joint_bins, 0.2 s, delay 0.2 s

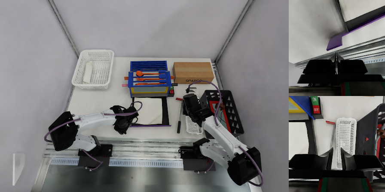R joints 25 55 36 -33 22 17, 243 -253 112, 69 -9 -72, -3 -99 10, 25. L joints -56 80 44 -52 -7 -28, 107 154 41, 12 1 -99, -45 -89 -6, 0. Camera -171 2 960, 51 2 -86, 3 -100 0

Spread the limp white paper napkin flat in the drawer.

128 128 127 128 128 128 75 129 128 128 128 129 129 0
